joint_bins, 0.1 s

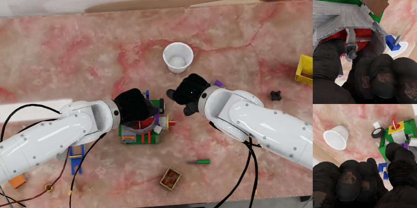R joints -22 -27 6 -117 -32 5 30, 442 -129 216, -12 24 -96, -92 -38 2, 33, tips 9 -123 200, 6 -170 199, 8 -122 129, 21 -120 123, 32 -118 111. L joints 25 -50 0 -99 49 -11 -15, 440 -2 152, -11 -15 -98, 67 -74 4, 31, tips -10 121 189, -10 167 192, -1 122 126, 9 123 120, 18 125 100. Camera 79 -20 1214, 34 -3 -94, -9 -100 0

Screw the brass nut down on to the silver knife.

128 128 128 128 128 128 128 94 128 128 128 128 128 128 128 128 128 128 128 128 128 128 128 124 131 125 123 123 126 123 93 128 128 128 128 128 128 128 128 128 128 128 128 128 128 128
